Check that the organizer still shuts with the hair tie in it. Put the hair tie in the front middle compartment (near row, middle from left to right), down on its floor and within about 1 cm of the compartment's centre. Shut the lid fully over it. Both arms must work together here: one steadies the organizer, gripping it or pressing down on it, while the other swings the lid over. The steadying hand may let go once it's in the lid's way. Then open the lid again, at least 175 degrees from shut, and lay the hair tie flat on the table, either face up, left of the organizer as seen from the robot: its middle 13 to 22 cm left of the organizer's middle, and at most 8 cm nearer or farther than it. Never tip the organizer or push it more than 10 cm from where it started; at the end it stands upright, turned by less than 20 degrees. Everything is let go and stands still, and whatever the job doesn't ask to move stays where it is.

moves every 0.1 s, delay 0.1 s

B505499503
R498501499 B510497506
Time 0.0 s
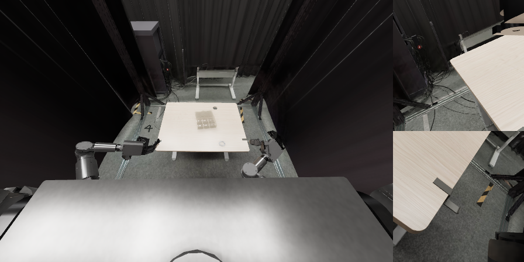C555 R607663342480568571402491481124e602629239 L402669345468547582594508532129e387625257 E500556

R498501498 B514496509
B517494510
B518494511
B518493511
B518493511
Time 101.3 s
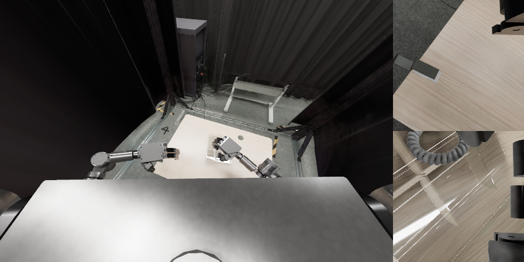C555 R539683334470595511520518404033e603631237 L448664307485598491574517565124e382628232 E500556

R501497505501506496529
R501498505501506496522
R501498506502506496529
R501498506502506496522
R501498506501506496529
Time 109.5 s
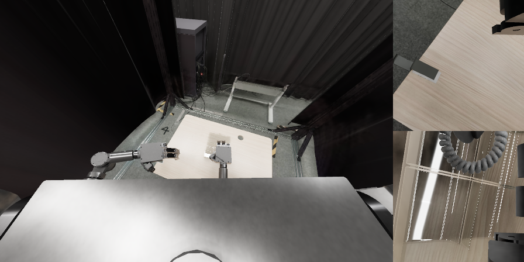C555 R541690333497595530440522423030e560617242 L448664307485599491574517565124e382628232 E500556

R511501495 B505514500
R510500495 B506517500
R511500496 B507518500
R510501496 B507518500
R510500496 B507518500
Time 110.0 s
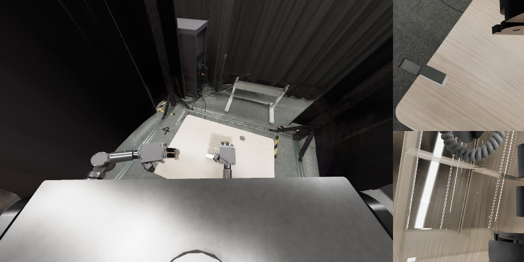C555 R545687332498596529439522424030e556614236 L445660309485599491574517565124e380625233 E500556

R510500496 B506518500
R510501495 B506518500
R506500497 B505513500
B503509500
hold
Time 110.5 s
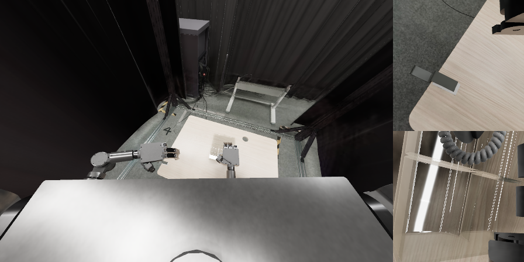C555 R550689330497596529439522424030e558616233 L447663308485599491574517565124e382627232 E500556

hold
hold
hold
R500504502501499500500
R501508505502498500500
R502508505
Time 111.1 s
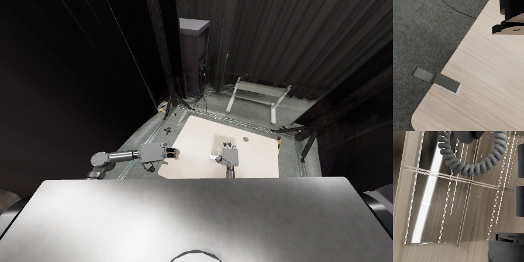C555 R549690332496595532441523423029e560617234 L448663308485599491574517565124e382627232 E500556

R502509504501499500500
R500500500500500500500 B500500500
R500500500500500500500
R495504500
hold
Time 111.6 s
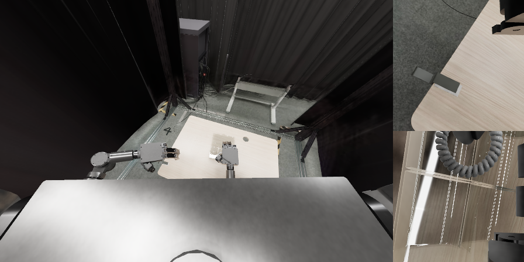C555 R548689332493594533441523422030e561618236 L448663308485599491574517565124e383627232 E500556

hold
hold
L506502502504503500500
L513505503507507499500
L524509504512513498500
L532511506517518497500
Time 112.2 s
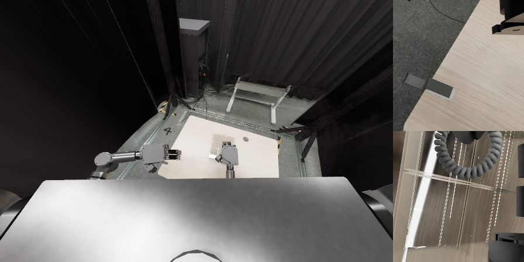C555 R548689333493594533441523422030e562618236 L453666309485599505581509558124e385628236 E500556

L535512506518520497500
L536512507519521497500
L536512508520521497500
L536512508519520497500
L537512507519521497500
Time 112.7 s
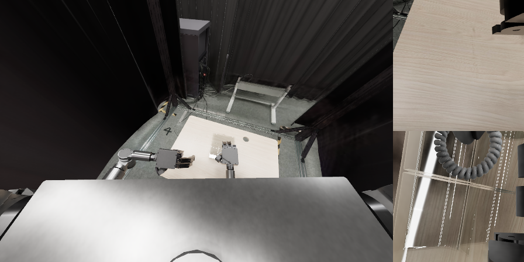C555 R548689333493594533441523423030e562618236 L472673314501589545597488522124e395626251 E500556

L537512507519521497500
L536512508519521497500
L536512508519521497500
L535512508518520498500
L531513511517517499500
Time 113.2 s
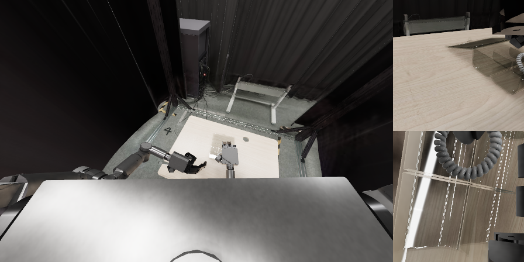C555 R548689333493594533441523423030e562618236 L492681317529566570596483476124e409617273 E500556

L520505505510511499500
L516499501506508499500
L514501501507506500500
L508505500504504500500
L503504502500503499500
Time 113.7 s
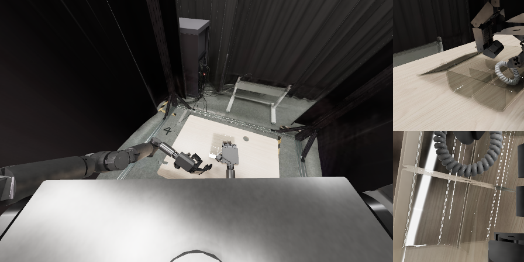C555 R548688333493594533441523423030e561617234 L501680319539554574591488460124e420604287 E500556

L501503501498503499500
L501502499
hold
hold
hold
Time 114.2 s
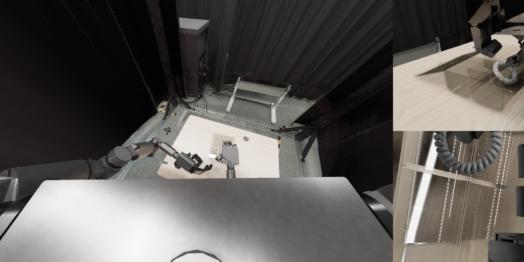C555 R549688333493594533441523423031e560617234 L501681320540554574591488459124e422603288 E500556

hold
hold
hold
hold
hold
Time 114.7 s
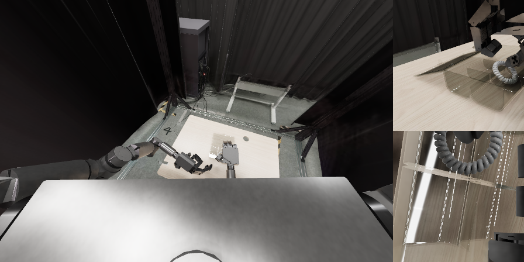C555 R549688333494594533441523423031e559616231 L500681319540555574591488459124e422603288 E500556

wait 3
R500493499500500500495 L500500500500500500500
R500485500500500500495
R500484498493497498516
R499486494485494497516
R500491490481493496524
R499496489479492497519
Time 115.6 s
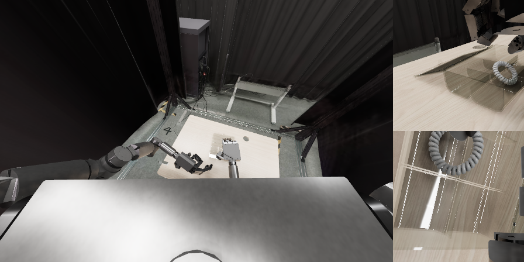C555 R548680331494599515448510415049e555612220 L501681319540554574591488459124e422603288 E500556

R500500489484495497522
R500501490490497497516
R500505489493498497525
R500508487495499497521
R499508488496500498523
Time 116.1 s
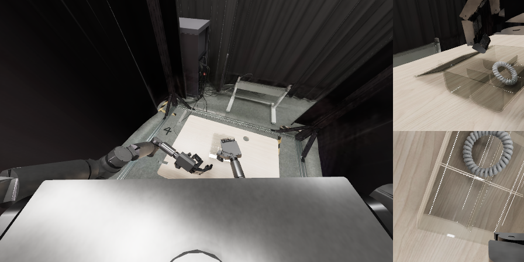C555 R547681325500600495454496411088e558613212 L501681319540554574591488459124e422603288 E500556

R500507490496500499516
R500504495498500499507
hold
hold
hold
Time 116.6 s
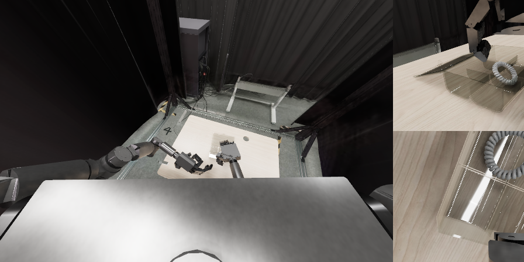C555 R547683323501600492454494412104e557611210 L501681319540554574591488459124e422603288 E500556

hold
R500503496
R500506493
R500507494
R499507497
R499507499
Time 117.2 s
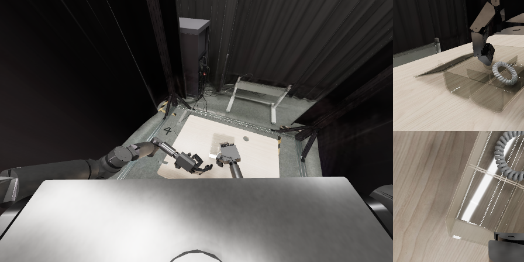C555 R547686320502600492454493412104e557611210 L501681319540554574591488459124e422603288 E500556

R500506499
R500503500
hold
hold
hold
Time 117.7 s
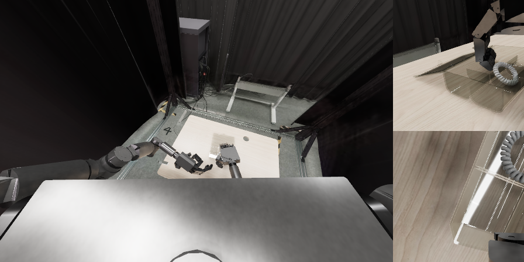C555 R547687320501600492454493412104e556611210 L501681319540554574591488459124e422603288 E500556

R499501499
R499502498
R499501497
R499499497
R500497497
R500496497
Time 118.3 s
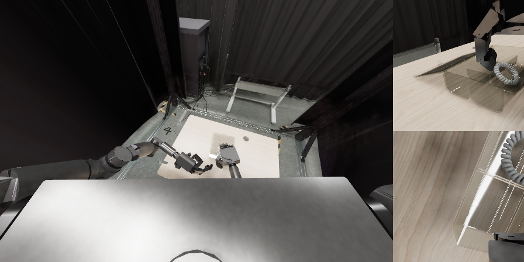C555 R547687319501600492454494412104e556610210 L501681319540554574591488459124e422603288 E500556

R499497497
R499498496
R499498496
R499498496e504501495
R499498496e505502495
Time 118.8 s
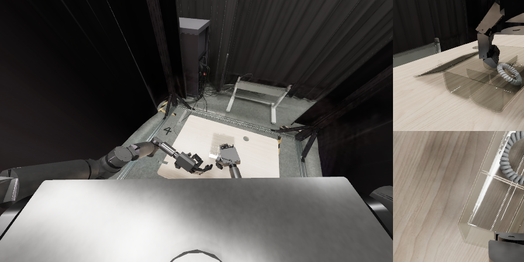C555 R547685318503600492454495412104e556609207 L501681319540554574591488459124e422603288 E500556

R498499496
R499500498
hold
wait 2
R500492501
R501484502
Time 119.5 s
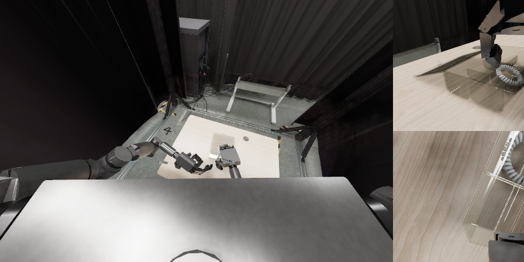C555 R546683317502600492454493412104e560611207 L501681319540554574591488459124e422603288 E500556

R499483515507495503495
R498483528514490505495
R499489536519487506492
R499495540523485507493
R503504533522486506495
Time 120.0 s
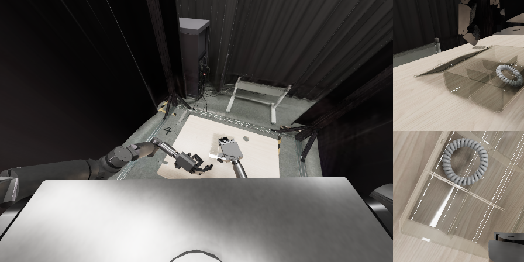C555 R544676331489598518470514406090e575621213 L501681319540554574591488459124e422603288 E500556

R506511525520487505494e530517546
R504512517515489504500e517510542
R504512510510493502500
R503504506506497501500
R501500502
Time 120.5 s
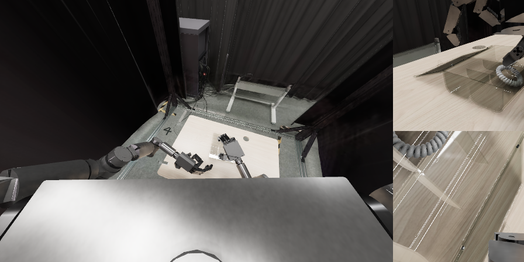C555 R547681339478590538484536408083e588628231 L501681319540554574591488459124e422603288 E500556

hold
hold
hold
R500499501500500500512
R500498503500500500512
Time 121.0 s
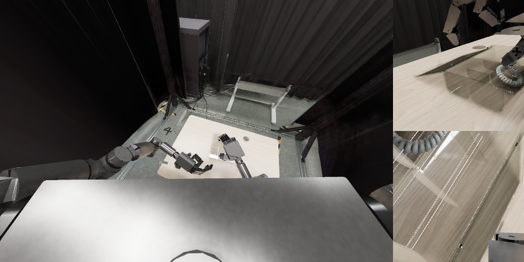C555 R547681339478590539484536408089e588628232 L501681319540554574591488459124e422603288 E500556

R500498503500500500521
R501499502500500500518
R500503502500500500507
R500506502
R500506501
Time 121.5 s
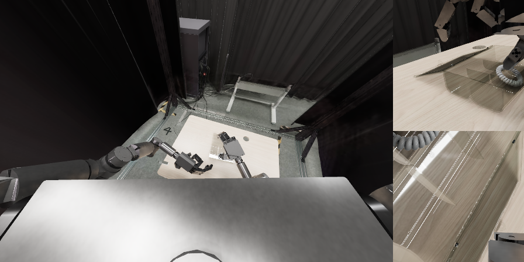C555 R547682341478590539484536408109e588628234 L501681319540554574591488459124e422603288 E500556

R500507501
R500504501
hold
hold
hold
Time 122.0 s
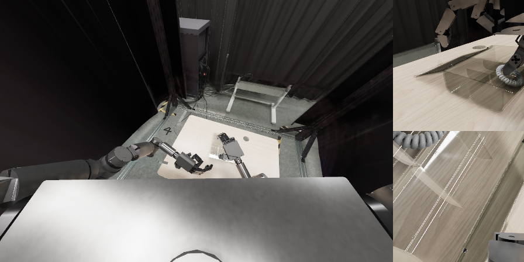C555 R547684341478590539484536408109e588628237 L501681319540554574591488459124e422603288 E500556

R500502500
R501505500
R501506501
R500506502
R500505502
R500504501
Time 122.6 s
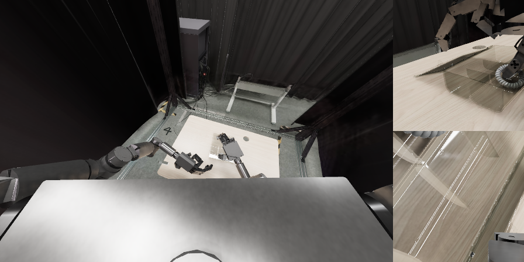C555 R547686341478590539484536408109e588628240 L501681319540554574591488459124e422603288 E500556

R501503501
R500501501
hold
hold
hold
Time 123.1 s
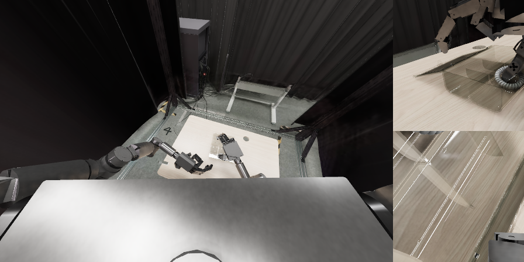C555 R547687341478590539484536408109e589628242 L501681319540554574591488459124e422603288 E500556

R500502499500500500490
R500503499500500500490
R500502500500500500496
R500501500500500500494
R500500500500500500494
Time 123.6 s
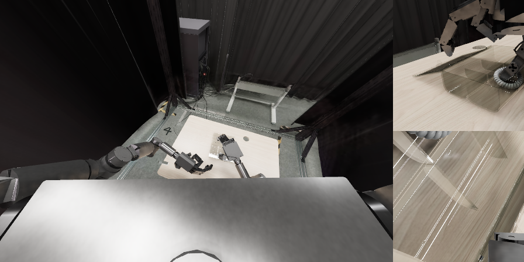C555 R547688341478590539484536408091e589628243 L501681319540554574591488459124e422603288 E500556

R500499500
R500498499500500500495
R499498499500500500494
hold
hold
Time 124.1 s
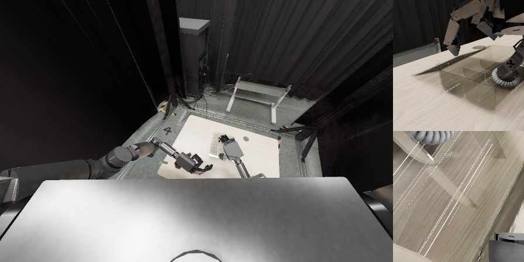C555 R548687341479589539483536408079e589628241 L501681319540554574591488459124e422603288 E500556

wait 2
R500497499
R500495498500501500500
R501493502500501500520
R501491505499500500520
R502493506500500500530
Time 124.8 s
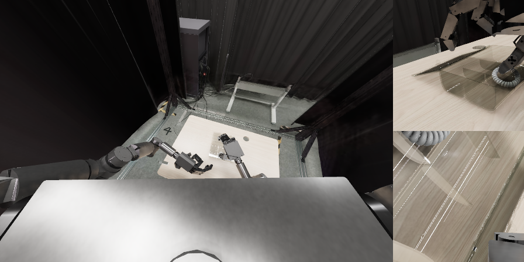C555 R548683342479590539482536408097e588628238 L501681319540554574591488459124e422603288 E500556

R502495506500500500524
R501500503500500500512
R500504500
R500503499
hold
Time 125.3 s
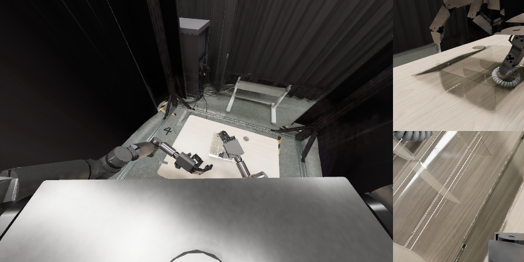C555 R548684343478590539483535408121e588628239 L501681319540554574591488459124e422603288 E500556

hold
hold
R500502500
R500504500
R501505501
R501505501
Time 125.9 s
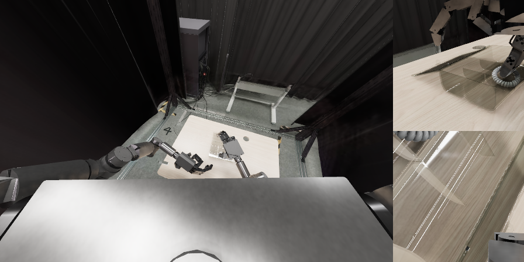C555 R548685343479590539483536408121e588628240 L501681319540554574591488459124e422603288 E500556

R500504500
R500504500
R501504501
R501503502
R500503502
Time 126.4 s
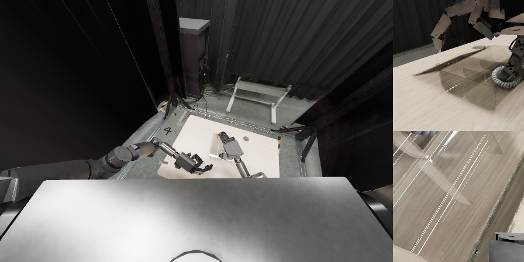C555 R548687344479590539483536408121e589628244 L501681319540554574591488459124e422603288 E500556

R500503502
hold
Re495499498
Re495500497
hold
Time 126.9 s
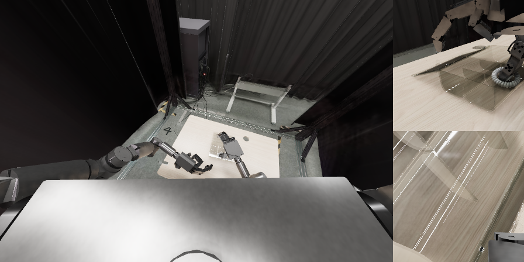C555 R549688344479590539483536408121e589628246 L501681319540554574591488459124e422603288 E500556

hold
hold
hold
hold
hold
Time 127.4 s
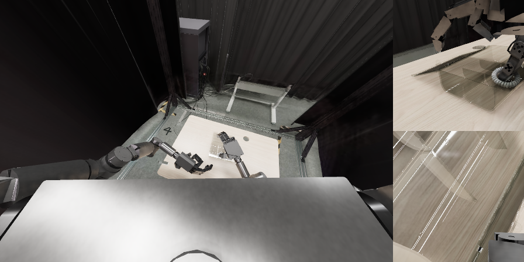C555 R549688344479590539483536408121e588627246 L501681319540554574591488459124e422603288 E500556

hold
R500501500500501500494
R501502499500501500494
R500502500500500500495
R500503500
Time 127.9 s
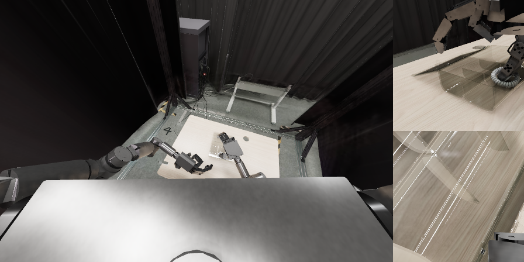C555 R548688344479590539482536408114e588627247 L501681319540554574591488459124e422603288 E500556

hold
hold
hold
hold
R500500500500500500495
R500499500500500500495
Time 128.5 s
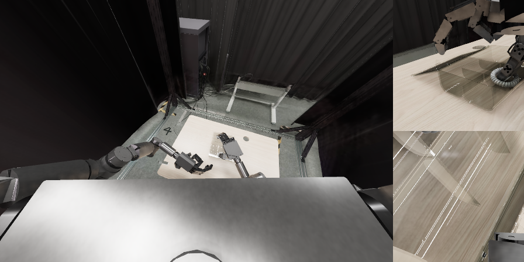C555 R548689344479589539482536408108e588627248 L501681319540554574591488459124e422603288 E500556

R500498500500500500494
R500498500500500500494
R500497501500500500494
R500497501500500500493
R500498500500500500491
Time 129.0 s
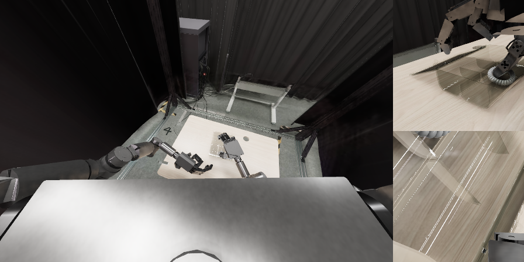C555 R549687345479589540482536409088e588627246 L501681319540554574591488459124e422603288 E500556

R500499500500500500492
R500499500500500500493
R500499500500500500491
hold
hold
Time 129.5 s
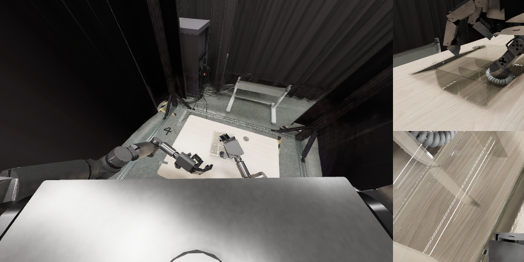C555 R549687345479590540482536409068e588628245 L501681319540554574591488459124e422603288 E500556

hold
hold
R499497501500499500508
R499494502500497500508
R500494503500498500517
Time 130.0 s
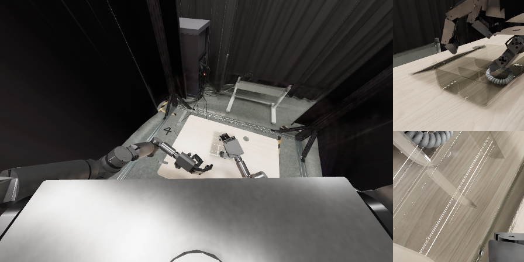C555 R548685345478589539484536408074e588628244 L501681319540554574591488459124e422603288 E500556

R501494504500499500515
R501495504500499500525
R501496505500500500520
R501497505500500500523
R502498505500500500517
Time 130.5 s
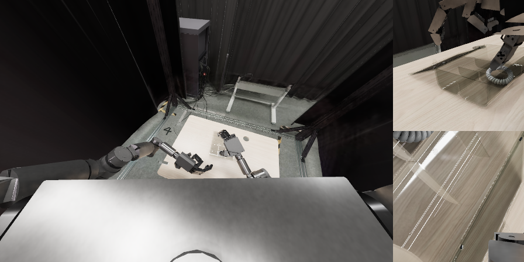C555 R549683347477589539485536408115e589628243 L501681319540554574591488459124e422603288 E500556

R501499503500500500508
hold
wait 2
R501503499
R500505497
R500505498
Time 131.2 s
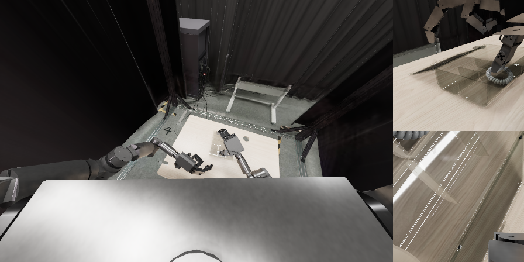C555 R549684347477590538485535408121e589628244 L501681319540554574591488459124e422603288 E500556

R500505500
R501505500
R501505500
R500503500
hold
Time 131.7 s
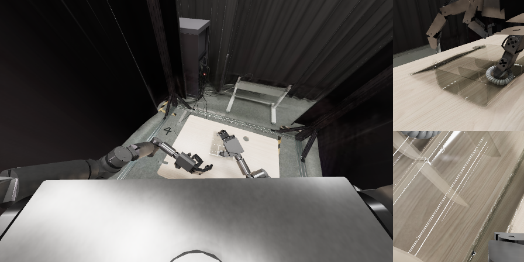C555 R549686347477590538485536408121e589628247 L501681319540554574591488459124e422603288 E500556

hold
hold
R500502500
R500503500
R500502501
hold
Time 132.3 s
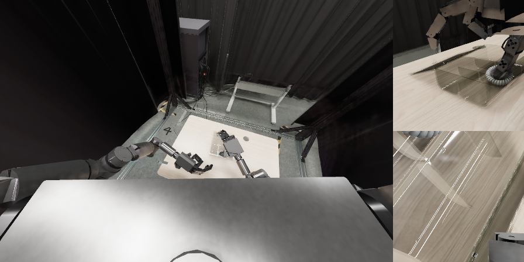C555 R549687347477589539485536408121e590627249 L501681319540554574591488459124e422603288 E500556

hold
hold
hold
L504493501498500505500
L508485503497500510500
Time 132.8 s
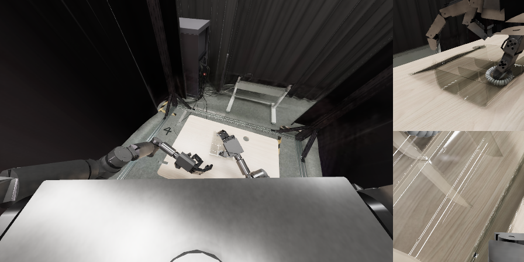C555 R549688347478590538485536408121e590627250 L501681318538558572591491460124e423600290 E500556

R500495501 L515474505496501512500
R502496503 L508482505498499510500
R502497504 L505479509497499514500
R501498503 L509478507496500515500
R501498502 L512477505497501511500
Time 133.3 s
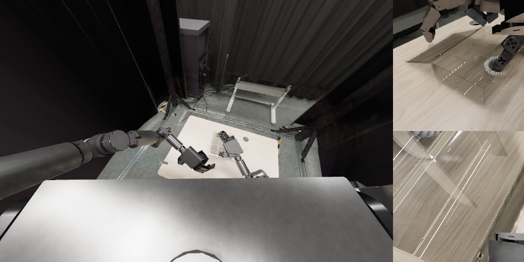C555 R549689347477590538485535408122e591626253 L507671321523571566591508460124e426586298 E500556

L506489503498500506500
L502497501
hold
hold
hold
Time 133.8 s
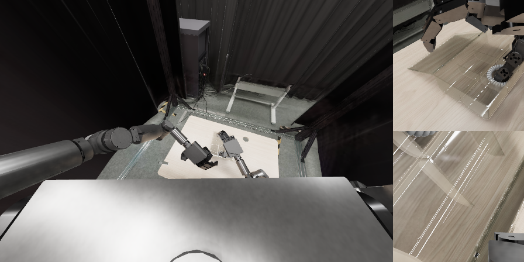C555 R549689347477590538485536408122e591626254 L509668323519573566591513460124e429582298 E500556

hold
R500496500e500496499 L500496500e499494501
R500496500e500496499 L500496500e500494501
Re500497500 L500498500e500497500
Re500499500 Le500498500
Re500499500 Le500498500
Re500499500 Le501499499
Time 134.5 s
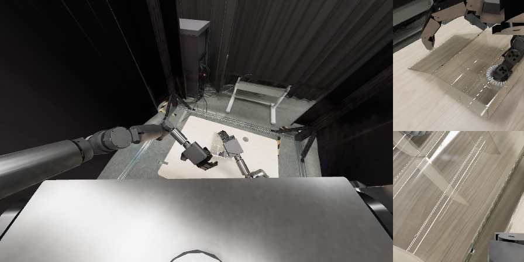C555 R547692346478590539484536408122e588629252 L506671321519573566590513459124e427585298 E500556

hold
hold
hold
hold
R500496500
R499493501
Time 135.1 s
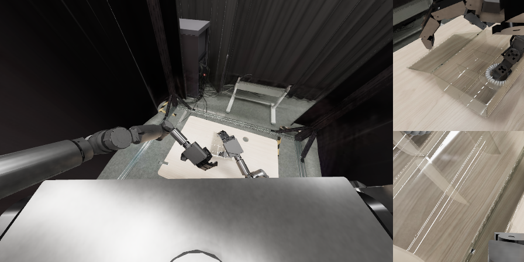C555 R547691347478589539484536408122e588629250 L506671321519573565590513459124e427585298 E500556

R499497502494499501500
R499501502488498503500
R501503503488499502500
R501505503490499501500
R500503501495499501500
